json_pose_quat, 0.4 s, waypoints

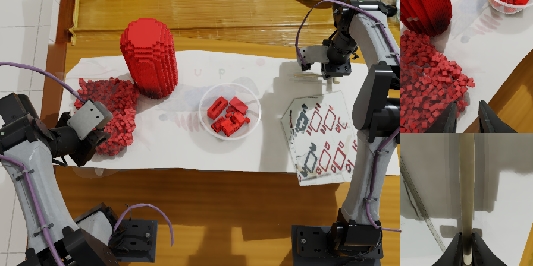R 451 -277 38, -7 -1 -100, 100 -3 -7, 7. L 210 287 173, 44 -47 -77, -72 -69 1, 19. Camera -47 50 933, 33 2 -94, 4 -100 -1
{"right": {"position": [0.451, -0.277, 0.038], "rotation": [0.022, -0.717, -0.696, 0.027], "gripper": 0.007}, "left": {"position": [0.210, 0.287, 0.173], "rotation": [0.139, 0.866, -0.366, 0.311], "gripper": 0.019}}

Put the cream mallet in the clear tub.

{"right": {"position": [0.426, -0.215, 0.096], "rotation": [0.019, -0.635, -0.772, 0.015], "gripper": 0.000}, "left": {"rotation": [0.138, 0.866, -0.367, 0.310]}}
